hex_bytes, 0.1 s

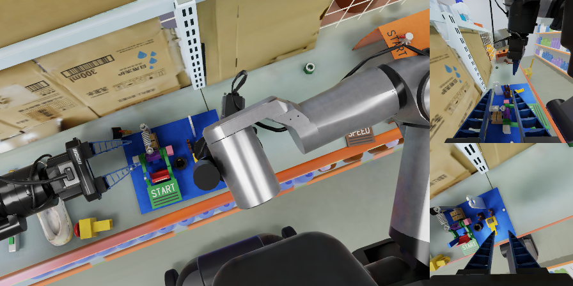R 16 729 116, -7 98 20, 99 9 -6, 29. L -169 668 104, 91 12 39, 37 16 -91, 41. Camera 846, 0 98 19, 100 0 0

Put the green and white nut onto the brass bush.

8028047FC80580E805B8C800800800800800800978
